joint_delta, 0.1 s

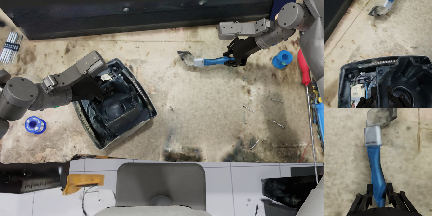R joints 81 41 -92 -55 29 6 75, 521 -218 44, -2 47 -88, 100 3 -1, 23. L joints -44 70 38 -123 -64 61 -24, 396 140 151, 35 -57 -75, -85 -53 0, 16. Camera 163 -5 866, 23 0 -97, -1 -100 0

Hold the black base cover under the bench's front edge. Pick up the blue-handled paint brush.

R500500500500500500500477 L499501496497499494496484
